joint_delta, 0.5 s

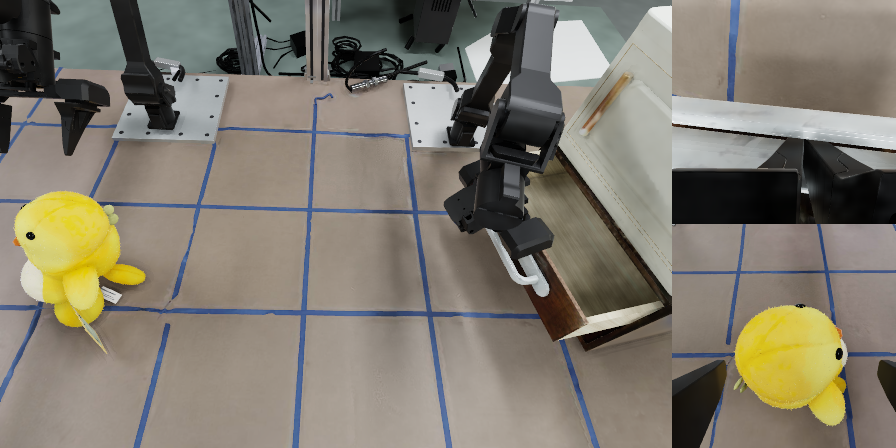R joints 1 71 73 -45 0 0, 353 -371 286, 74 1 -67, 2 -100 0, 86. L joints -15 114 105 -83 -21 60, 374 343 159, 7 36 -93, -96 -23 -16, 0. Camera 728 45 690, -55 2 -83, -3 100 4

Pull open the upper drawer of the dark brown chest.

R500500500500500500501 L463473570463480464541
